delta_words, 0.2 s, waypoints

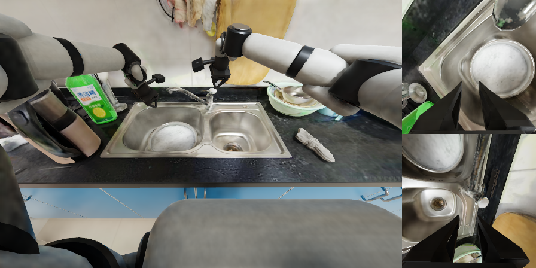R 64 255 560, -11 94 33, -10 -34 94, 35. L -236 341 533, 6 93 36, 78 19 -60, 33. Base. Camera 426, 0 72 70, 100 1 0

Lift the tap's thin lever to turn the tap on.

R left 12 down 1 away 8 ccw 1 tipleft 2 close 1 L left 16 down 7 away 2 cw 1 tipleft 2 open 5 B500500501
